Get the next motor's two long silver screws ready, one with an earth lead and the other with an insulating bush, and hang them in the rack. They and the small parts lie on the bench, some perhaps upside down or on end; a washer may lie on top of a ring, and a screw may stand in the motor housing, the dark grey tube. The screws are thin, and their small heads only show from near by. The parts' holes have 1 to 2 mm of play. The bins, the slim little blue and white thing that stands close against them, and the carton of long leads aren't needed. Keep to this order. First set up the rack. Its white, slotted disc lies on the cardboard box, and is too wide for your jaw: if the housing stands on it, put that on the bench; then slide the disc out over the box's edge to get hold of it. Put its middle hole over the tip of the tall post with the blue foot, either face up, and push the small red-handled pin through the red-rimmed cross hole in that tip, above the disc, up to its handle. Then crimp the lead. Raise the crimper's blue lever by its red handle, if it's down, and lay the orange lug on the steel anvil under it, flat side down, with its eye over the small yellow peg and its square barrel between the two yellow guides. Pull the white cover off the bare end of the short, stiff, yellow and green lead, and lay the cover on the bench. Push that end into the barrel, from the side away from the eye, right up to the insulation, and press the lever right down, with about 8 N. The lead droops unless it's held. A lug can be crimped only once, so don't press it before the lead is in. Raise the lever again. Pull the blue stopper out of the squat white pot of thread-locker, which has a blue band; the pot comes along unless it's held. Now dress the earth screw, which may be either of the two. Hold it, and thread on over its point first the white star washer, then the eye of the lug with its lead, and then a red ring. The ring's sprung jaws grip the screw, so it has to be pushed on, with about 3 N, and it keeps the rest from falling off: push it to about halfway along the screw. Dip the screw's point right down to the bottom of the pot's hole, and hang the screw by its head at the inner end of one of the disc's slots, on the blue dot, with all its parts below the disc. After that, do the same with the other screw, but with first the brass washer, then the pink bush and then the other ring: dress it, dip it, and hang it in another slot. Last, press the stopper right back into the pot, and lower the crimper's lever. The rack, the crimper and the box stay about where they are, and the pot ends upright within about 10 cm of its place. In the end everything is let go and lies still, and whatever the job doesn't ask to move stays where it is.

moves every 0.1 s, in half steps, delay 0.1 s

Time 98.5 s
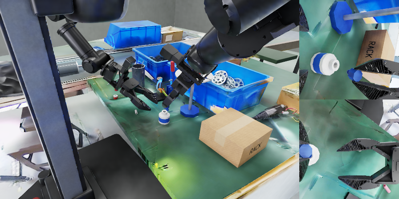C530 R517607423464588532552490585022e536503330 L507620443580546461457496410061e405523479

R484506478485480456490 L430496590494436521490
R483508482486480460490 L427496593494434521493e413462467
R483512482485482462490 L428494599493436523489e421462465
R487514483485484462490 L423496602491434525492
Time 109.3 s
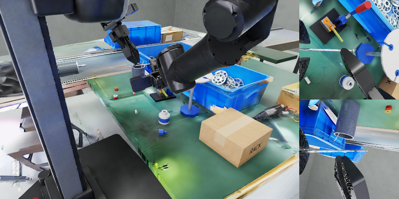C530 R504577466476514596477403508003e538508343 L489578470552583481466500406021e384493508

R496500469501502504498 L487484505
R496498458505502505498 L493494503
R494500450505502507498 L492496500497496504500
R493502445504502509498 L487494501494492507500
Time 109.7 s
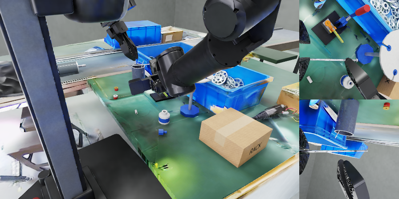C530 R503576461476510597479402505003e538508340 L487575471553583481466501406021e383490510

R495500438508504512498 L481494502491486512505
R496498434511508515498 L475496501490478516505
R504502431514514523498 L463522502490470527509
R510500433518520530498 L453548502489466534507
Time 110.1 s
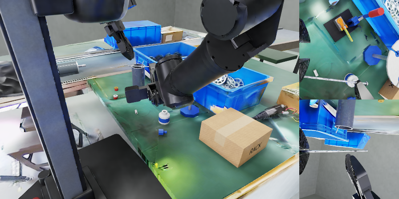C530 R503574448480499598490401497003e534507334 L481575470544588482479491403025e382493506

R526508454521528537498 L449580510496466538509
R531514478524534544498 L443600517502468541507
R536520512521536537498 L444608513506474538506
R536526532516534532498 L448608516509480535500e541540480
